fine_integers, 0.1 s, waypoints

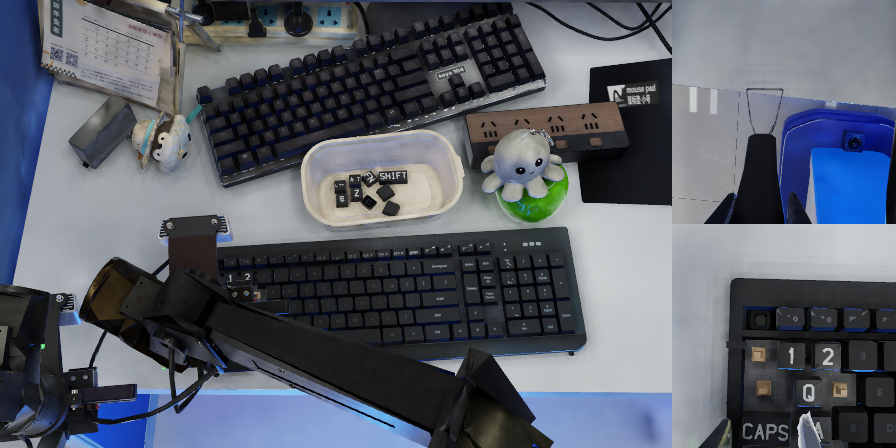R 306 161 47, 48 1 -87, 5 -100 2, 32. L 185 296 84, 18 2 -98, 7 -100 0, 24. Camera 4 4 878, 43 3 -90, 0 -100 -3
30603,16097,4721,30319,863,7840,3169,18506,29606,8390,-31161,-1161,-2804,2374

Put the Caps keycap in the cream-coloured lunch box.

30604,16080,4704,30480,899,7701,3200,18557,29551,8398,-31177,-1093,-2854,0
